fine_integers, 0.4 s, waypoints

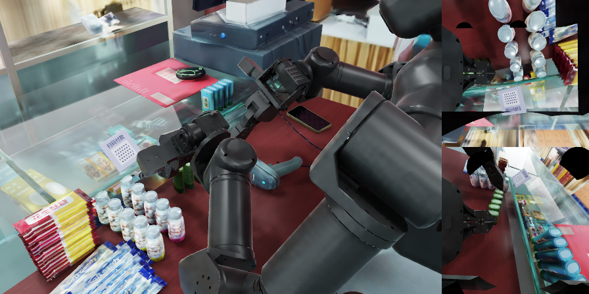R 495 -72 75, 43 43 -79, 0 -88 -48, 0. L 544 119 81, 58 -13 -80, 78 -18 60, 0. Camera -69 622 694, 53 -63 -57, -76 -65 0
49491,-7171,7504,-25872,1445,-5844,0,54358,11851,8069,20277,16155,5383,0

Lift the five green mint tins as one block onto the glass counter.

50812,-6824,3341,-25859,1213,-5785,0,54863,11033,3611,20480,16320,5201,0
